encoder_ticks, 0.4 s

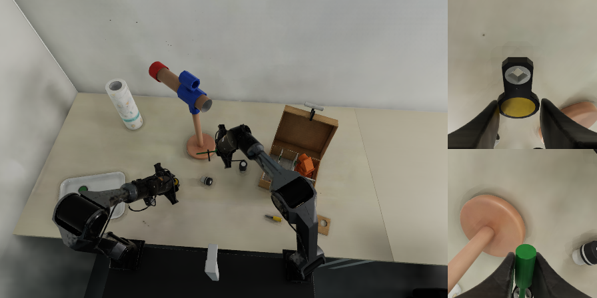R joints 37 116 -93 10 50 105, 384 1 132, 24 31 -92, -93 -22 -31, 15. L joints -25 89 -27 -34 2 -108, 271 175 55, 45 -21 -87, 81 51 30, 35. Camera -97 -41 1021, 48 2 -88, 6 -100 1
2467,3367,991,2161,2616,3238,15,1769,3064,1746,1656,2070,820,35

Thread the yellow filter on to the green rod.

2467,3367,991,2161,2616,3238,0,1665,3046,1778,1547,1953,1075,0
